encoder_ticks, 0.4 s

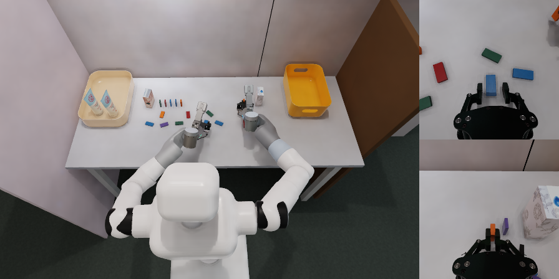R joints 55 36 -69 -70 81 17 -32, 689 -255 54, 86 -1 -50, -2 -100 -1, 7. L joints -38 11 52 -87 -66 45 48, 571 -35 45, 74 -25 -62, -32 -95 0, 35. Camera -193 -46 1184, 50 -1 -87, -3 -100 -1
2673,2452,1261,1247,2966,2237,1685,7,1621,2178,2641,1064,1300,2561,2594,35

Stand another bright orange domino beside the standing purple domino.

2677,2440,1256,1269,2960,2235,1697,0,1628,2177,2641,1062,1300,2563,2605,35
